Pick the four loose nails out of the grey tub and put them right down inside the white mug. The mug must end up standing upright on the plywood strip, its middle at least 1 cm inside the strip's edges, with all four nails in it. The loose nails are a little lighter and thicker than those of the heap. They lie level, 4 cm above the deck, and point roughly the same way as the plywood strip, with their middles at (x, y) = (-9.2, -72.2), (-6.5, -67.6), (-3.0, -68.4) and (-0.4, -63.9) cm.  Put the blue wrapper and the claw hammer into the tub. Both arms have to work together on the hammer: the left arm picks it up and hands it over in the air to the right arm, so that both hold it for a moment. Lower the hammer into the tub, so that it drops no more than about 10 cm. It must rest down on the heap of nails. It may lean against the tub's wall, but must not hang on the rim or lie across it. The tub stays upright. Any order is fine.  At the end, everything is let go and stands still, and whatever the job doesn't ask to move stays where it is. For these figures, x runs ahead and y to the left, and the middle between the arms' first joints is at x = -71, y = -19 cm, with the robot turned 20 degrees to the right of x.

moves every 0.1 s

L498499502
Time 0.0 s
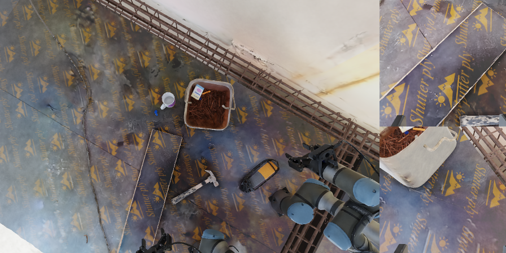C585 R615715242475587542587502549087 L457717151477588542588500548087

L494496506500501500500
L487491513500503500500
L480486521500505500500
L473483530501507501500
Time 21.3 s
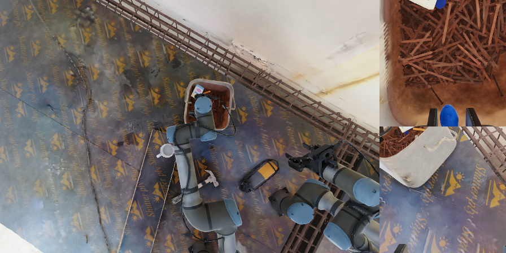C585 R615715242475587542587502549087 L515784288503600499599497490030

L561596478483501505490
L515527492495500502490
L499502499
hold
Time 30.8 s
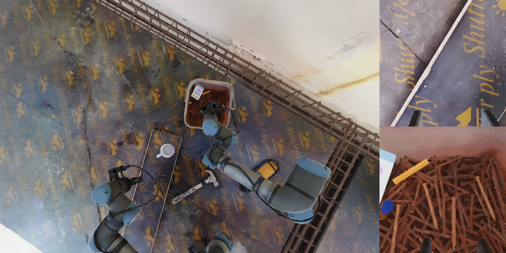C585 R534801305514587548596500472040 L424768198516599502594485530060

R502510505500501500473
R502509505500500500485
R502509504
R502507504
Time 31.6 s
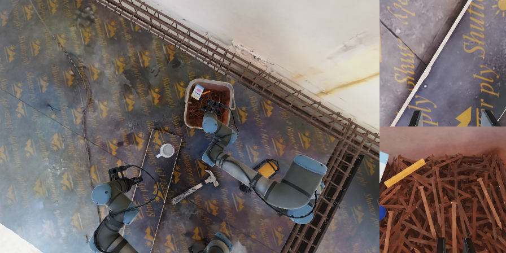C585 R535805307515587548596500471019 L424768198516599502594485530060

R501505503
R501504502
R501503502
R500502501500500500480
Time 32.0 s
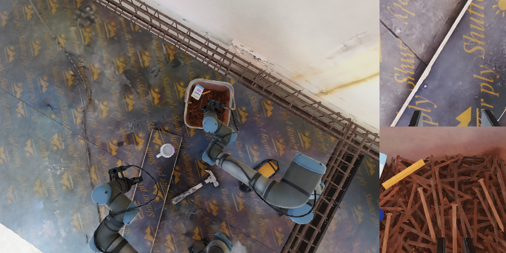C585 R535806308515587548596500471019 L424768198516599502594485530060

R501502500500500500480
R500501500500500500481
hold
hold
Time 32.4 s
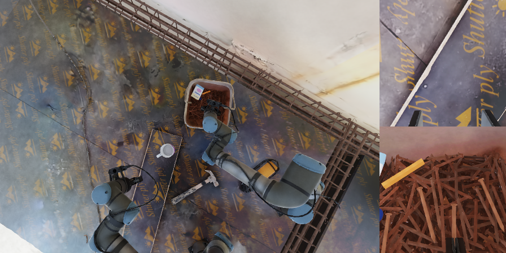C585 R535807308515587548596500471004 L424768198516599502594485530060

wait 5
R500494499
R500489498
R499489498
R498493499
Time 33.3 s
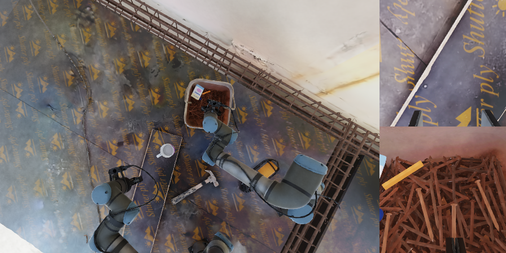C585 R535805308515587547596499471004 L424768198516599502594485530060

R498497500
R499497500
R499497500
R499497500
R499498500
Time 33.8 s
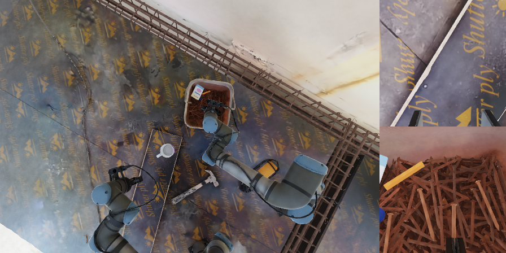C585 R535804308515587547596499471004 L424768198516599502594485530060

hold
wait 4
R493493498499500501496
R475475489497498503496
R452449476493496506496
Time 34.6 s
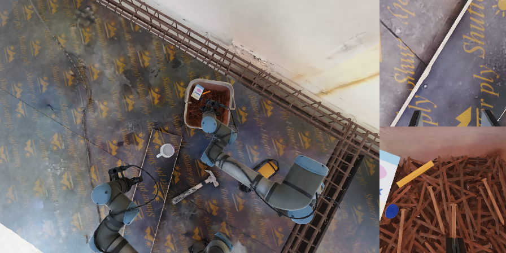C585 R530799305512588546596501472004 L424768198516599502594485530060

R437425462490493508496
R434408450488492509496
R440400441487492509496
R453403439488493508496
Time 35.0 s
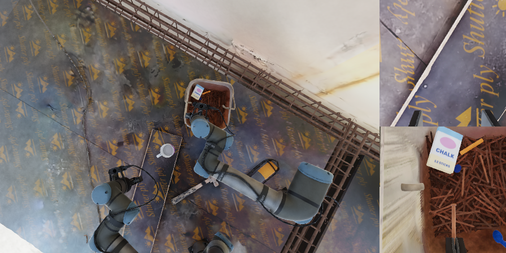C585 R507765287498595532598508481004 L424768198516599502594485530060

R468419446490494506496
R482447463493496504496
R493476482497498502496
R498494495
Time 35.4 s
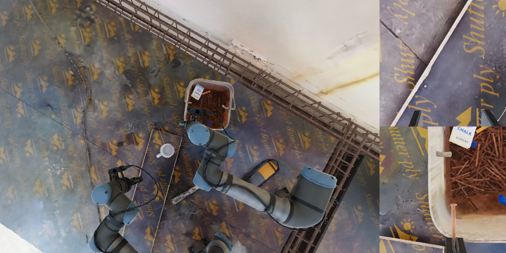C585 R500748275492597525598512485004 L424768198516599502594485530060

R500500499
hold
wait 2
R490506493497499499496
R466518472490497499496
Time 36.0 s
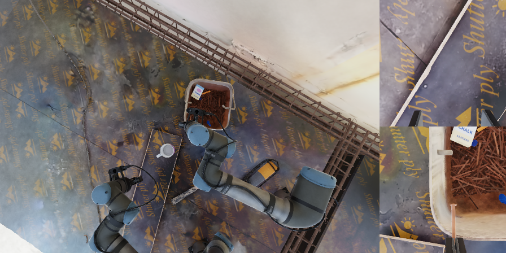C585 R498748273492597523598511485004 L424768198516599502594485530060

R437534444481496498496
R421546420475495497496
R422549410474496495496
R437543415477497495496
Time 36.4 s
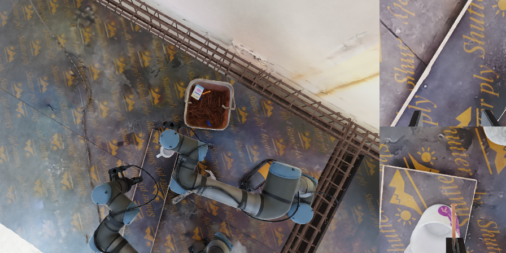C585 R471764245496600493599503488004 L424768198516599502594485530060

R460530440484499496496
R483515472492499498496
R496505493
R500501500
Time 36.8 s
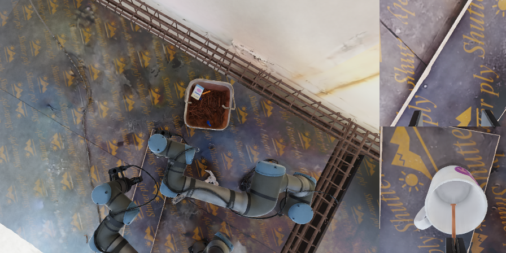C585 R464769234498598483599500489004 L424768198516599502594485530060

hold
hold
R499515501
R499546503
R501573505
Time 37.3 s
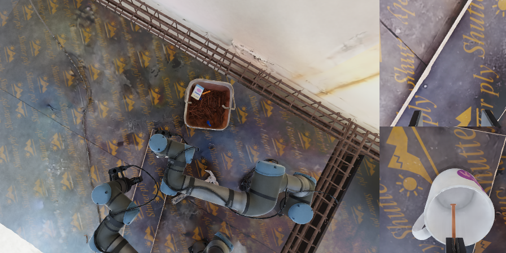C585 R463779235498598483599500490004 L424768198516599502594485530060

R503568504
R503536502
R501510501
hold
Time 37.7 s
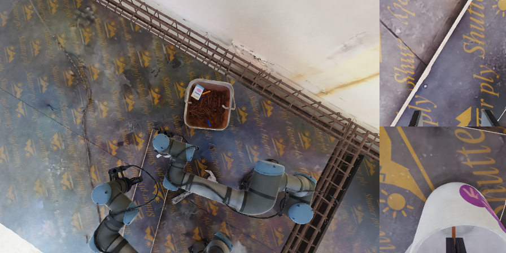C585 R464792235498598483599500490004 L424768198516599502594485530060

hold
hold
R501496500500500500514
R501492500500500500507
R500486500500500500516
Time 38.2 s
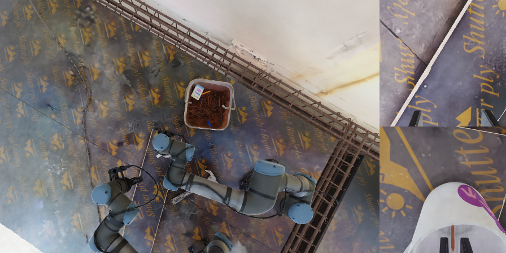C585 R465791235499598482599499490015 L424768198516599502594485530060

R499482500500500501505
R499481500500500501508
R500481500
R500480501
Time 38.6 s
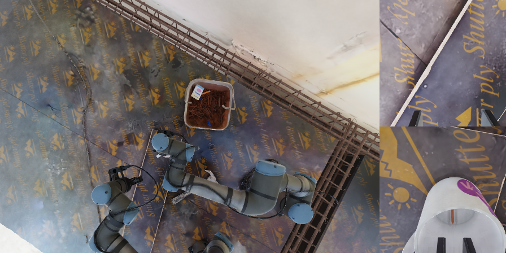C585 R464785235498598482599500490019 L424768198516599502594485530060

R500481500
R500481500
R500485500
R500490500
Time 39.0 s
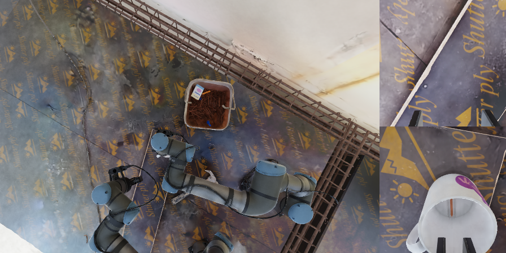C585 R464780235498598482599500490019 L424768198516599502594485530060

R500495500
R500497500
R500497500
R500498500
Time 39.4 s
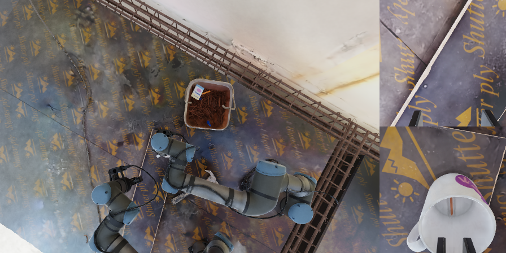C585 R464779235498598482599500490019 L424768198516599502594485530060

hold
hold
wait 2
R506494510503500501500
R523480534508500503500
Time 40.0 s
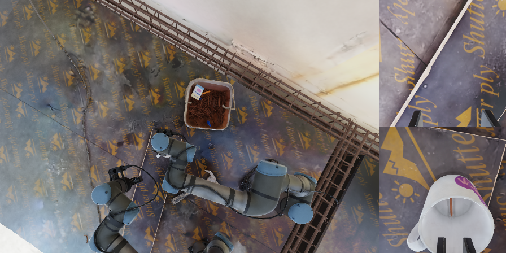C585 R466777238497599485599501490019 L424768198516599502594485530060

R548461564516500505500
R570448583521500507500
R582444583523500506500
R578451569520500504500
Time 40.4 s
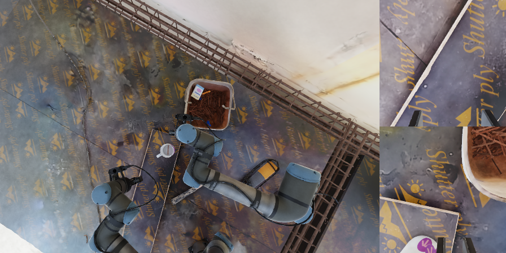C585 R491759265490599510599511491019 L424768198516599502594485530060

R556467545514501502500
R527486521507500501500
R507498505
hold
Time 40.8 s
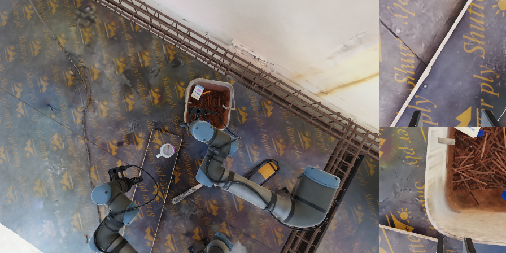C585 R501753273488598519599513492019 L424768198516599502594485530060

hold
hold
R503511510501500499500
R514537535505500497500
R533570565510500495500
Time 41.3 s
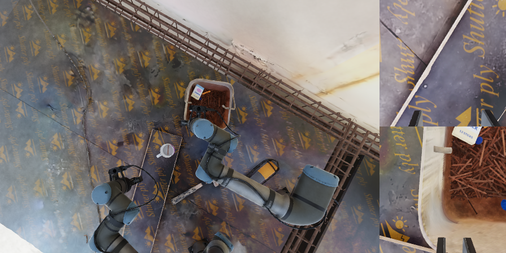C585 R504761281490597523599512493019 L424768198516599502594485530060

R553594582514499492500
R566597581515499490500
R567584566512500490500
R550557542508500493500
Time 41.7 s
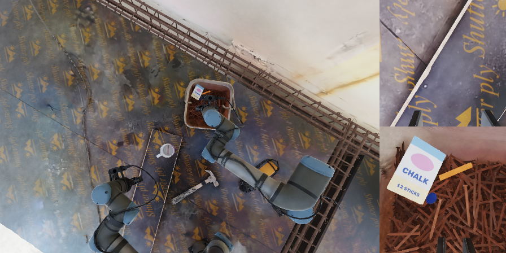C585 R527792308500592539600502495019 L424768198516599502594485530060

R525527519503500497500
R506508505
R501502500
R500502500
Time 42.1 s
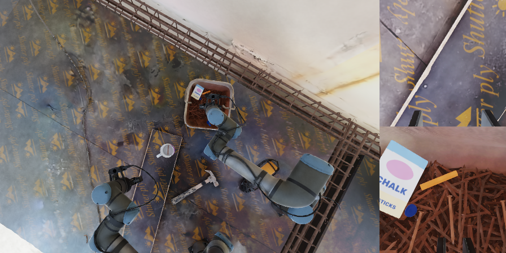C585 R530796311502591541600500495019 L424768198516599502594485530060

R500502500
R500502500
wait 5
R500510504
R501527512
R501534515
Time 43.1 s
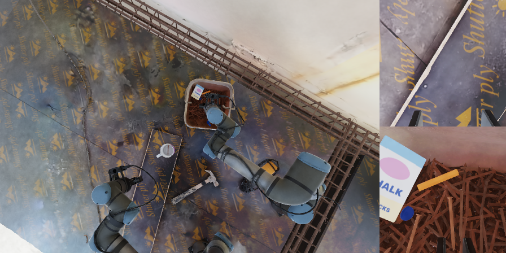C585 R531803313502592540600500495019 L424768198516599502594485530060

R501522510
R500506503
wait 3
R499501501
R499502501
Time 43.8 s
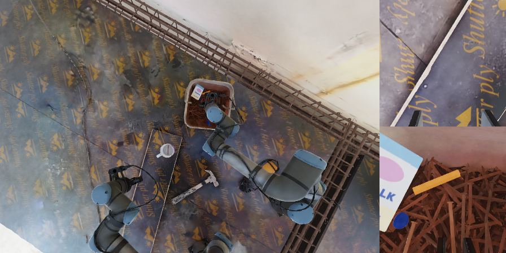C585 R531806315502592540600500495019 L424768198516599502594485530060

R500504502
R501504501
R501503501500500499480
R500501500500500499480
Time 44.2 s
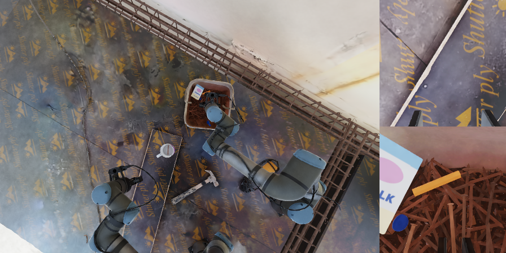C585 R531807315502591540600500495011 L424768198516599502594485530060

R500501499500500499481
hold
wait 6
R500495499
R500489499
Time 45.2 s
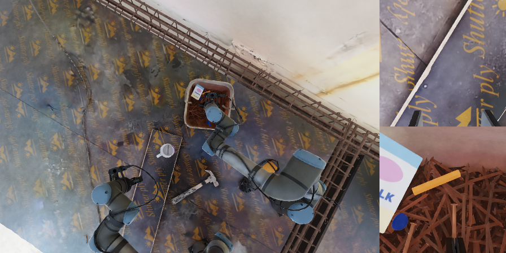C585 R531807315503591540600499495004 L424768198516599502594485530060

R500489499
R499492501
R499496501
R499497501
R499497501
R499497501
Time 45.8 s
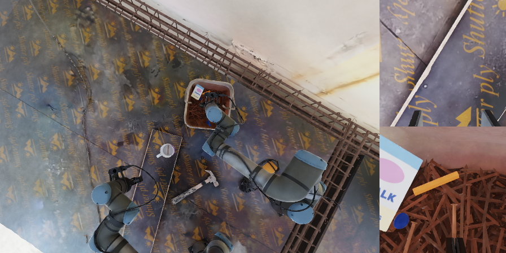C585 R531805315503591540600499495004 L424768198516599502594485530060

R499498500
hold
hold
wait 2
R494493496499500501496
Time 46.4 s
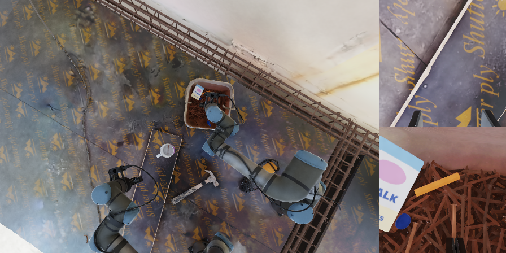C585 R531804314502591540600500495004 L424768198516599502594485530060

R478475486497500504496
R457448470493499506496
R443424453489499508496
R440408438487498509496
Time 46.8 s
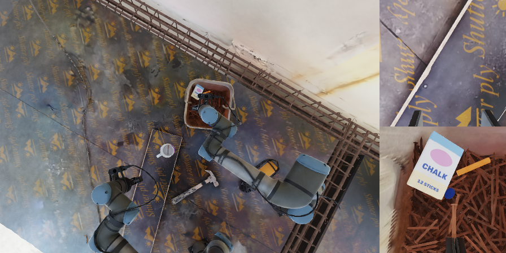C585 R515784302495595531600507495004 L424768198516599502594485530060

R447401430487499509496
R459405429487499508496
R473421439489499506496
R485449458493499504496
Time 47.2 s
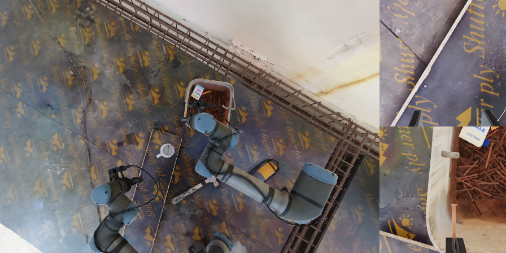C585 R501752278485598516599516495004 L424768198516599502594485530060

R494477481497500502496
R498494495
hold
hold
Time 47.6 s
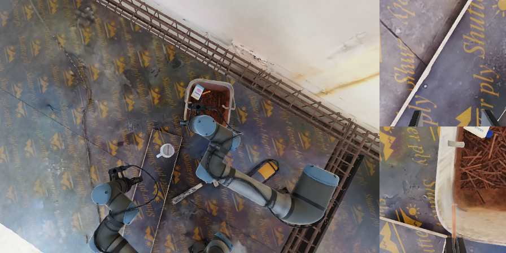C585 R500749275484598515598517495004 L424768198516599502594485530060

hold
R491505493497500499496
R468517473491500498496
R441533444483500495496
R425545420478500493496
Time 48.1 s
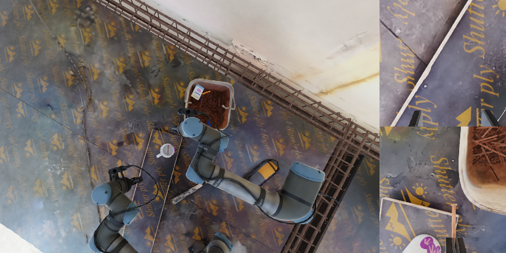C585 R486756263488599501599512493004 L424768198516599502594485530060

R428548409477501491496
R442544416479502491496
R463531440486502492496
R483516472493501496496
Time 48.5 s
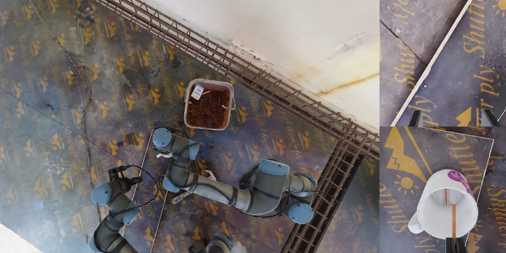C585 R467769236497598478599500489004 L424768198516599502594485530060

R496505492
hold
hold
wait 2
R499514501
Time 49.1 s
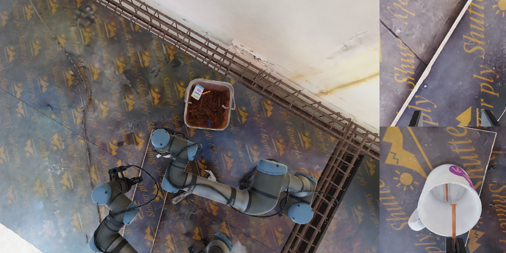C585 R466770235498597477599500489004 L424768198516599502594485530060

R498544501
R499570500
R502567499
R502537499
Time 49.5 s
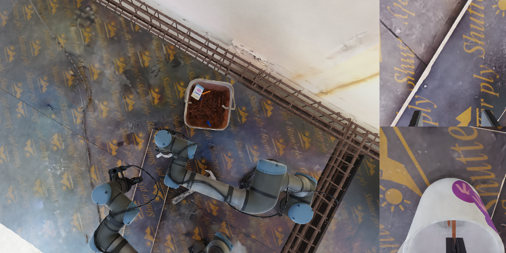C585 R466790235497597477599500489004 L424768198516599502594485530060

R501512500
R500502500
hold
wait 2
R500497500500500500514
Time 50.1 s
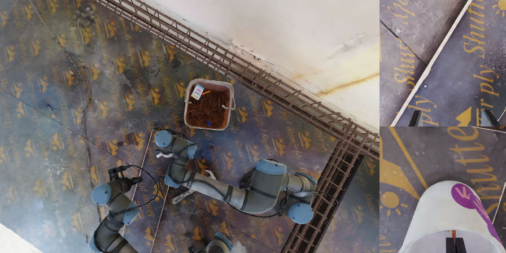C585 R466791235498597477599500489004 L424768198516599502594485530060

R500493500500500500507
R500487500500500500518
R500483500500500500507
R500481500501500500510
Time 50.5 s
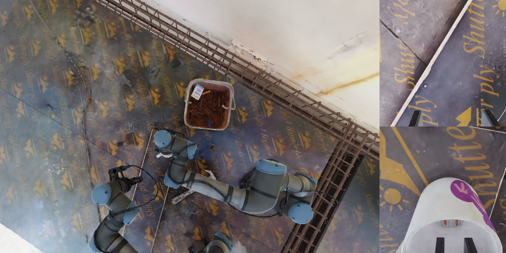C585 R466788235498597477599499489022 L424768198516599502594485530060

R500481500
R500481500
R499481499
R499481499
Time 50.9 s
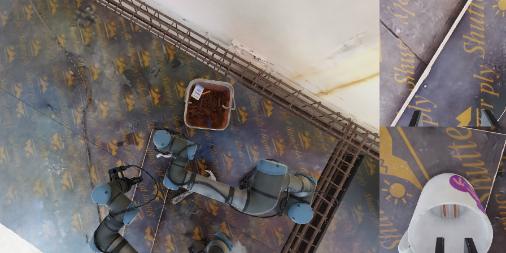C585 R466782235498597478599499489022 L424768198516599502594485530060

R499485500
R500491500
R500496500
R500498500
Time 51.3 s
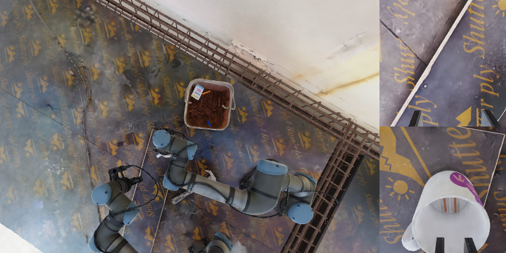C585 R466779235498597478599499489022 L424768198516599502594485530060

R500498500
R500498500
R500498500
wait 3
R505495506501499501500
R519484524504499503500
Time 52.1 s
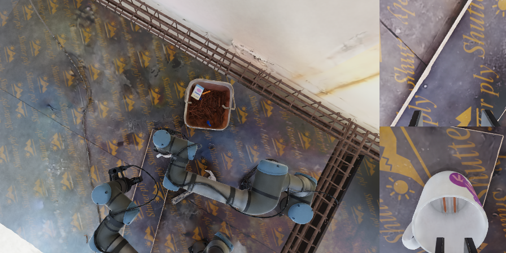C585 R467777237497598479599500489022 L424768198516599502594485530060

R540470547509498506500
R560458565514498508500
R575452571517497508500
R584452569517498507500
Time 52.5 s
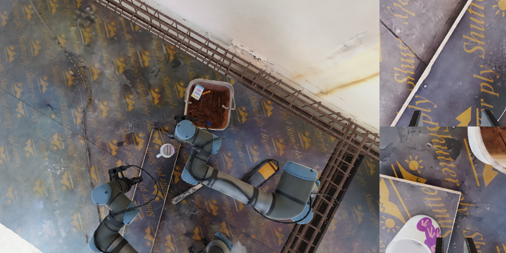C585 R490762259489599496599511493022 L424768198516599502594485530060

R584458559516498506500
R573467545514499504500
R549480527510500502500
R523492512504500501500
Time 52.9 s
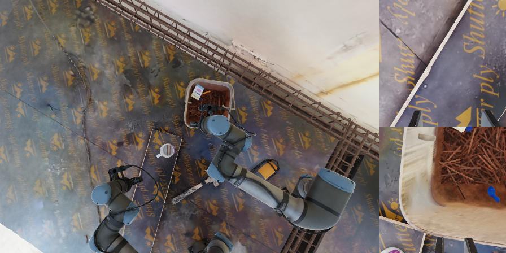C585 R512751273484598511599516496022 L424768198516599502594485530060

R506499503
hold
hold
hold
R499512509502500499500
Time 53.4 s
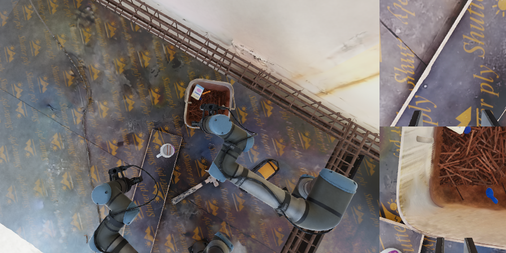C585 R514751274484598512599517497022 L424768198516599502594485530060

R497539529507500496500
R498573554514499493500
R503597569518499490500
R511602570519499489500
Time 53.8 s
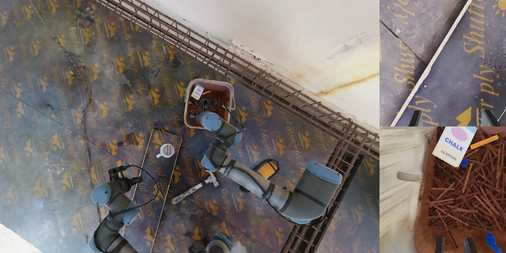C585 R514777293492595529600509500022 L424768198516599502594485530060

R515590558516500489500
R514562538511500492500
R508530516505500496500
R503509504
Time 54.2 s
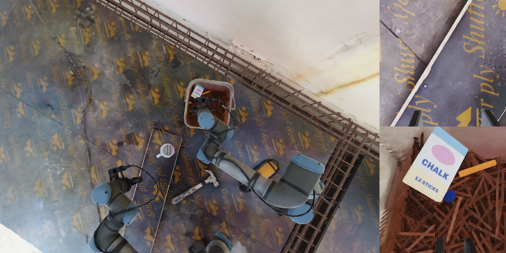C585 R518796306500591541600500501022 L424768198516599502594485530060

R501503500
hold
hold
R500511504500501500500
R499528512500502500500
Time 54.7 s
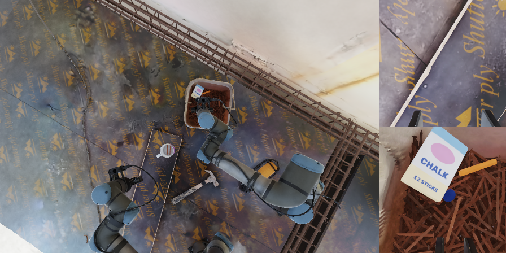C585 R518799307500591541600500500022 L424768198516599502594485530060

R499535515500503500500
R500522511
R500507503
R500500501
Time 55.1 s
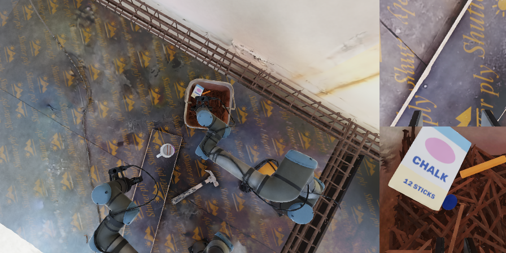C585 R518806310501591541600500498022 L424768198516599502594485530060

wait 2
R500502501
R500503501
R500504502
R500502501
R500501501500500500478
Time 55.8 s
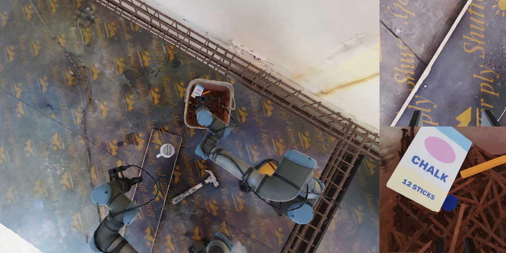C585 R518807311501591541600500498022 L424768198516599502594485530060

R500500500500500500478
R500500500500500500479
R500500500500500500495
hold
